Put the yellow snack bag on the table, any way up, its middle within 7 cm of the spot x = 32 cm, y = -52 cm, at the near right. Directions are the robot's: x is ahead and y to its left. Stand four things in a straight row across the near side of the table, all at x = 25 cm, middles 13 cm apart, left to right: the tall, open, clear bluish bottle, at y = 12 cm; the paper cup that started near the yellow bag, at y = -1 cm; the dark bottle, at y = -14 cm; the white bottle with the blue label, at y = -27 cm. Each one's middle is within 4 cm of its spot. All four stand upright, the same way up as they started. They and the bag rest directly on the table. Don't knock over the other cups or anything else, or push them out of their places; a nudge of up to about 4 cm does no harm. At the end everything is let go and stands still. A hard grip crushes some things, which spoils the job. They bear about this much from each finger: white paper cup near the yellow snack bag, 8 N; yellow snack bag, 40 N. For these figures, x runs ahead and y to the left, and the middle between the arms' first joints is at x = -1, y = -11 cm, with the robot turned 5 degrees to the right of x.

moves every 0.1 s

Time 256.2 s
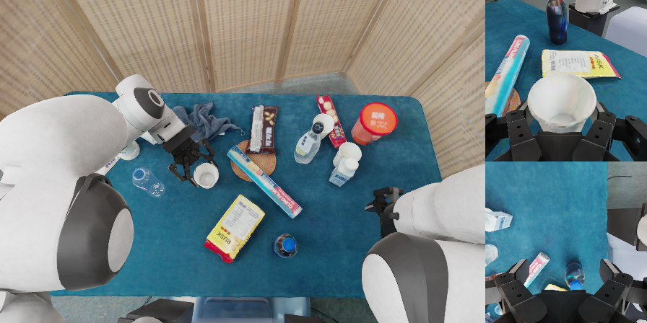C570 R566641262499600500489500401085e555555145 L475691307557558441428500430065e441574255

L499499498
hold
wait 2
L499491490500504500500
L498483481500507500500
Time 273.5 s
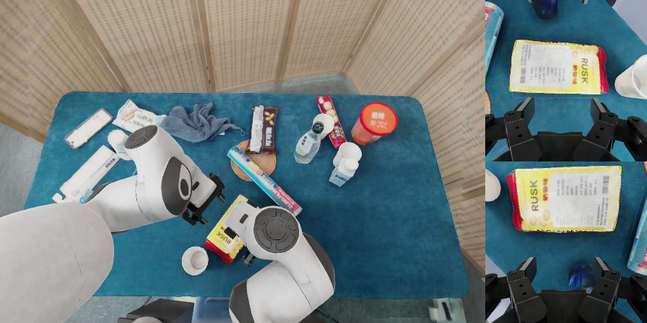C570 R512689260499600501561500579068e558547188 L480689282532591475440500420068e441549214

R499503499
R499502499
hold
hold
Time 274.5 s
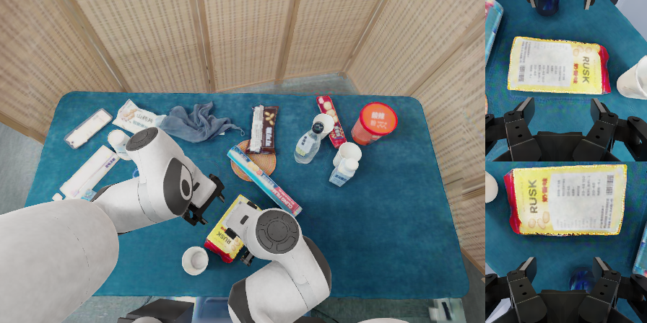C570 R512694261497600502561501579068e554548193 L480692282533591475441499419068e442550217

R499544504 L501549501
R498542504 L502548501
R497538505 L505543502
R494534506 L506539502
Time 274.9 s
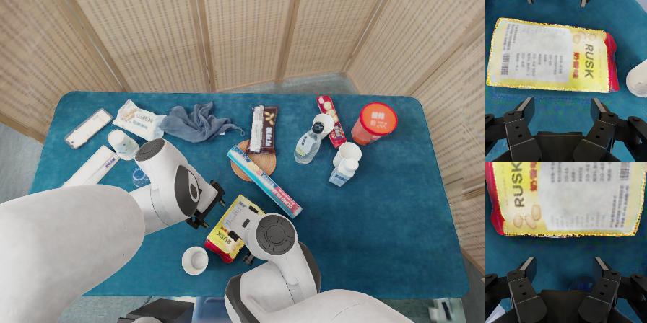C570 R513706260498600501561500579068e544551202 L480704281532591475442498419068e446554227

R491528507 L508532501502502499500
R490524508 L509528500502502499500
R489516510 L508519499502502499500
R488509512 L508513499502503499500
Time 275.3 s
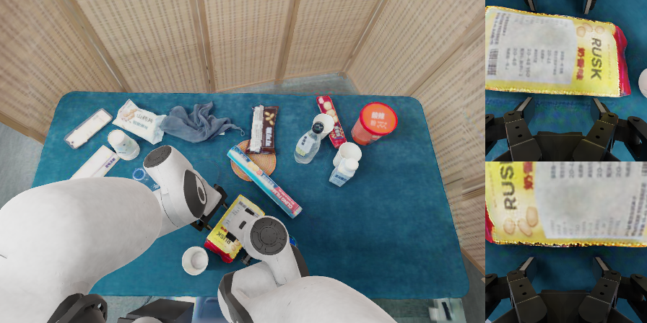C570 R512713261499600501561499580068e537555208 L482711280532591475442498419068e448557232

R488504513 L508508499502503499500
R488501512 L508505499502503499500
R488500510 L508504498502502499500
R489500509 L508504498
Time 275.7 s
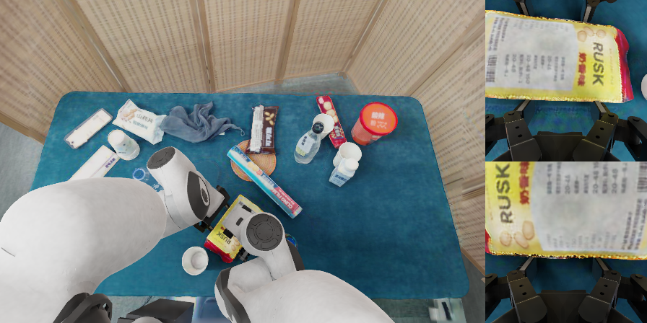C570 R510713263499600502560499580068e535556210 L483711280532591474441498419068e449558232

R489501508 L507505497
R489501507 L507505496
R488501507 L507505496
R488501506 L507505495
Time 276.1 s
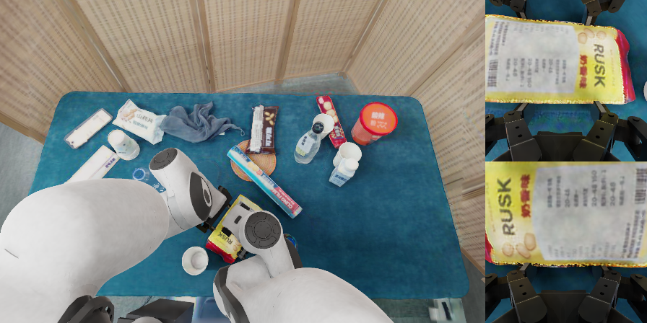C570 R509713264499600503560498580068e535556210 L485711279533591475441499419068e449558232

R488501506 L506505494
R488501505 L506505494
R489498506 L506502495
R490495506 L506499495
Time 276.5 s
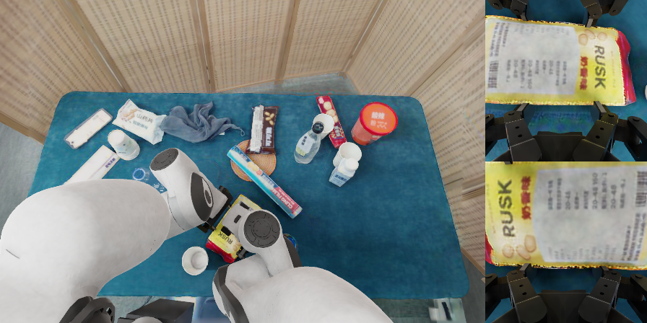C570 R509713265499600503560499580068e535556210 L485711279533591475441499419068e450558232

R493487509 L508491499
R496479513 L510483503
R499469515 L511473506
R500460515 L512464507
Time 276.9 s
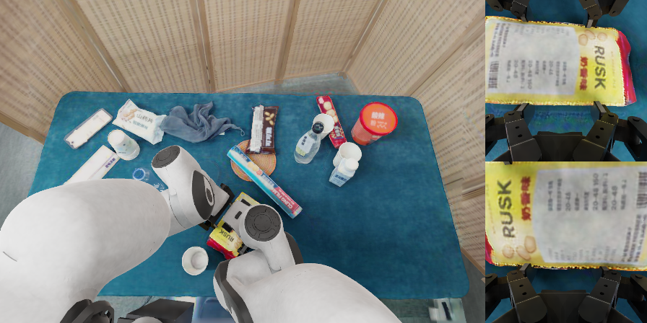C570 R510711267500600501560499580068e536555210 L487709282532592476441500419068e449557231

R498458511 L509463503
R495459506 L505465499
R493468502 L503474495
R493477500 L502483492
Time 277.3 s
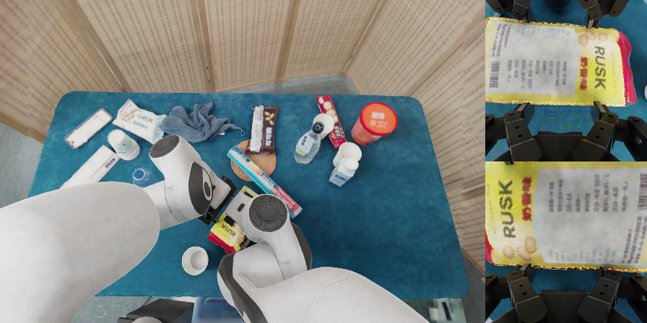C570 R511704269499600501560500580068e542552206 L488701284533591477441501419068e447554227

R493483499 L502490490
R494487498 L502493489
R494487498 L502494489
R494487498 L502494489
R494487498 L502494489
R494487498 L502494489
R494487498 L502494489
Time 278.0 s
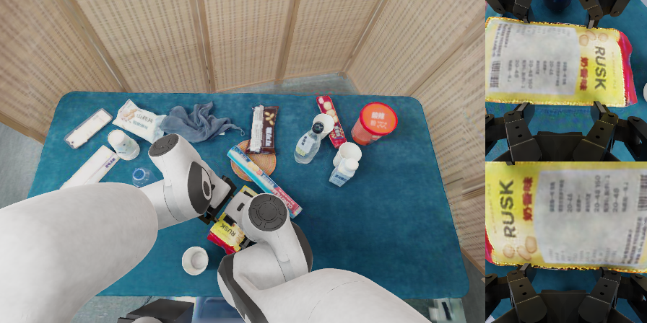C570 R511703269499600500560500580068e543552205 L488701284533591476441500419068e447554226

R494488499 L502494490
R494489500 L502494492
R495492502 L502496493
R495495503 L503498494
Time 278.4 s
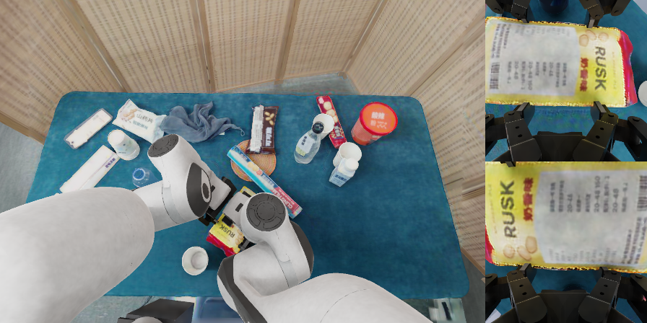C570 R510701268499600500560501580068e544551203 L488699283532592476441500420068e447553224

R496496503 L503500495
R496497504 L503501495
R496497504 L503501496
R496497504 L503501496
R496497504 L503501496
R496497504 L503501496
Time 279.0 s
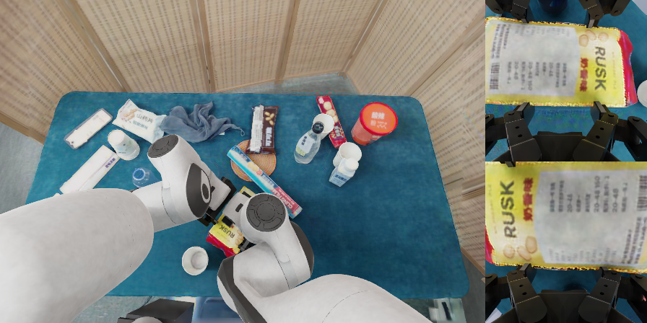C570 R510701268499600500560501580068e544551203 L488699283532592476440500420068e446553224

R496497504 L503501496
R496497504 L503501496
R497497505 L504501496
R497497505 L504501496
R496487506 L504490496
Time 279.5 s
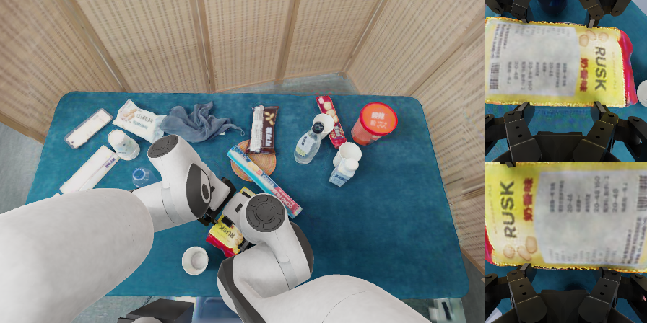C570 R510701268500600500560501580068e545551202 L488699283532592476440500420068e446553223

R495476506 L505480495
R498458506501499501500 L507462495
R500443507 L510446495499499499500
R510432507502499502500 L519435495
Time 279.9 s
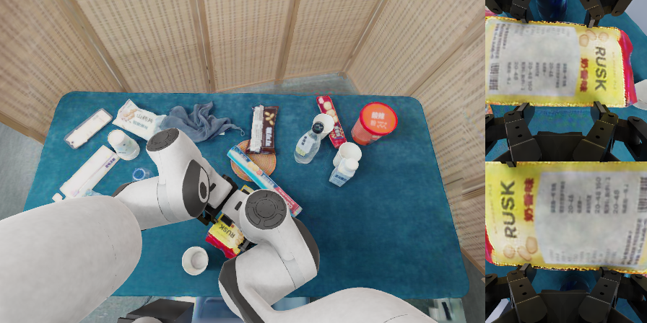C570 R511692267501600499559501580068e552549195 L489690282531592475440499420068e444550217

R518427507503499502500 L527430494500497499500
R533434506504498504500 L542437493500497498500
R546444505505497506500 L555446492499496497500
R551463504505496507500 L561465491498496497500
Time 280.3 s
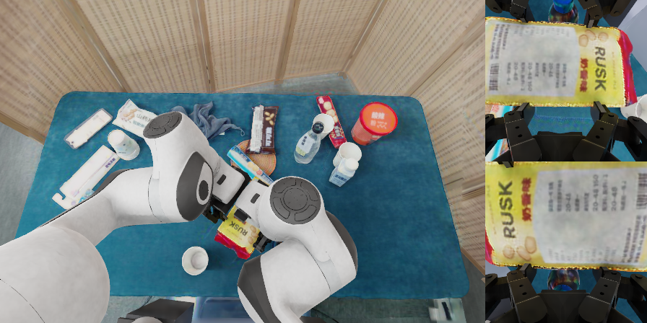C570 R519674268500600500558500581068e565547181 L495673282533592478443501418068e440547204

R552477503505495507500 L562481490497497497500
R549487503504495506500 L560492490496497497500
R547494503504495505500 L559499492496497496500
R546497504504496505500 L559504494496497496500
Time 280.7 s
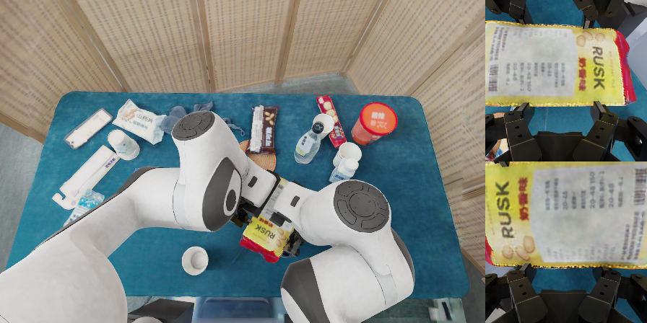C570 R536669267496600502555501584068e576549168 L512665279534592480447501415068e441547202

R547499505504496505500 L561508496496497496500
R548499505503496504500 L563510497496497496500
R548498504503496504500 L564511498496498496500
R548498504504496504500 L564511498496498496500
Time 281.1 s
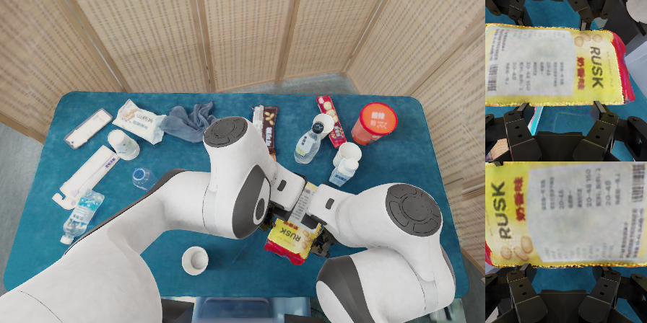C570 R551669266493600503552501585068e579551162 L526665277536591480450501413068e445548205

R547497504504495504500 L564511499496498496500
R547497503504495505500 L564511499496498496500
R546497502504495505500 L564512499497498496500
R546497502504495505500 L565512499497498496500
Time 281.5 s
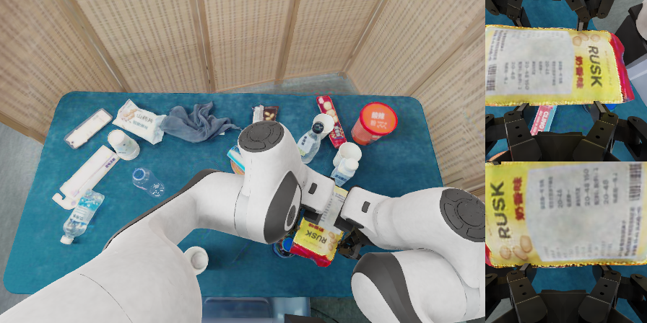C570 R566669266490599505550501587068e581553158 L540664275537591480452501412068e449549209

R547497502503495504500 L565512500497498496500
R546496503503495504500 L565512501497497496500
R547496504503495504500 L565512502497497496500
R547496504503495504500 L565513503497497496500
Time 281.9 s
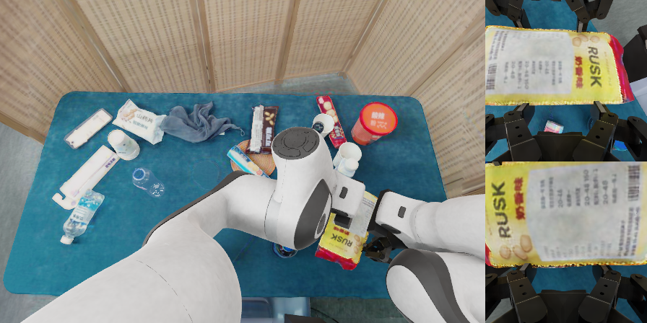C570 R578669265488599506547501588068e582554155 L552664273539590481455500411068e454551213

R547497504503495504500 L565514504498497497500
R547502504502495503500 L564519504498497497500
R546507504501494502500 L564523504499496498500
R545512504500493501500 L563527504499496498500
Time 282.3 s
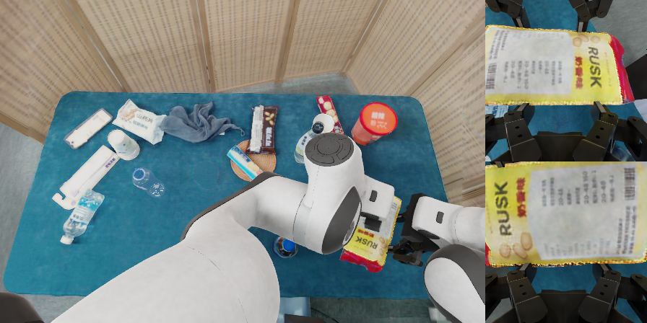C570 R594669264484598509544499590068e585556154 L568665271541589481459500409068e461555218

R542522504499494500500 L560536505499497498500
R539530505498495499500e507490543 L557543507
R532533507498497498500e506489548 L550545511
R526540509499497498500 L544552513
